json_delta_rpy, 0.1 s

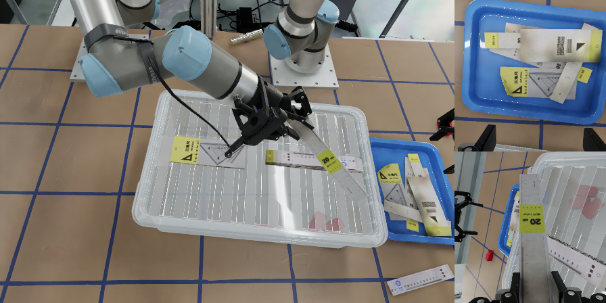R 524 204 318, 3 78 -62, 23 -61 -76, 34. L 533 577 226, 0 -2 -100, 100 1 0, 88. Camera 870 7 830, -49 6 -87, 2 100 6

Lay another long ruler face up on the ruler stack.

{"right": {"position": {"x": 0.0, "y": -0.1, "z": -10.0}, "rotation": {"roll": -2.2, "pitch": -7.5, "yaw": 6.7}, "grip": 0.01}}
